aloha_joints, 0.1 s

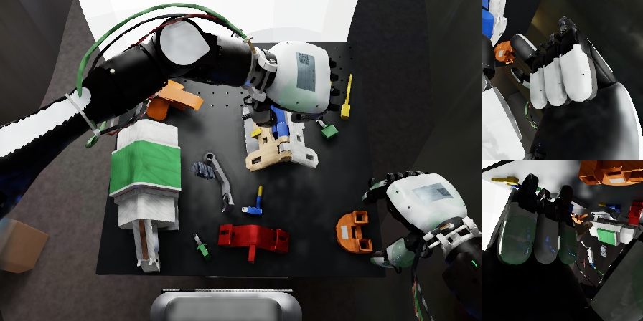R joints -72 -37 31 31 55 -67, 302 -205 43, -2 70 -72, -100 -3 0, 79, tips 37 123 70, 41 20 82, 23 76 1, 39 72 -12, 53 71 -25. L joints 3 -86 84 125 -42 -39, 454 -49 143, -36 -4 -93, 11 -99 0, 21, tips 34 -96 75, 36 -53 81, 15 -76 10, 30 -76 -4, 44 -76 -15. Camera 144 0 700, 39 3 -92, 2 -100 -3
[0.048, -1.502, 1.471, 2.185, -0.740, -0.682, 0.22, 0.034, -0.096, 0.075, 0.036, -0.053, 0.081, 0.015, -0.076, 0.010, 0.030, -0.076, -0.004, 0.044, -0.076, -0.015, -1.258, -0.643, 0.543, 0.546, 0.968, -1.170, 0.83, 0.037, 0.123, 0.070, 0.041, 0.020, 0.082, 0.023, 0.076, 0.001, 0.039, 0.072, -0.012, 0.053, 0.071, -0.025]

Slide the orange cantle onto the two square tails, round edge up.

[0.048, -1.502, 1.471, 2.185, -0.740, -0.682, 0.29, 0.034, -0.096, 0.075, 0.036, -0.053, 0.081, 0.015, -0.076, 0.010, 0.030, -0.076, -0.004, 0.044, -0.076, -0.015, -1.264, -0.659, 0.540, 0.564, 0.987, -1.195, 0.89, 0.038, 0.122, 0.070, 0.041, 0.021, 0.082, 0.023, 0.076, 0.001, 0.039, 0.072, -0.012, 0.053, 0.071, -0.025]
